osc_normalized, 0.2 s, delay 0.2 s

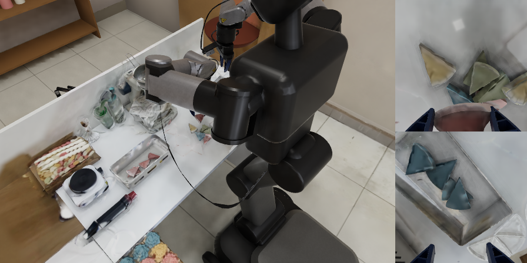R 430 -261 166, 0 0 -100, 89 -45 0, 42. L 321 20 108, 0 0 -100, -64 -77 0, 43. Camera -276 610 1011, 45 -44 -77, -70 -72 0

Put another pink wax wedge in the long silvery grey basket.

[0.000, 0.000, 0.000, 0.000, 0.000, 0.000, 0.18, 0.006, 0.010, -0.002, 0.000, 0.000, 0.000, 0.22]
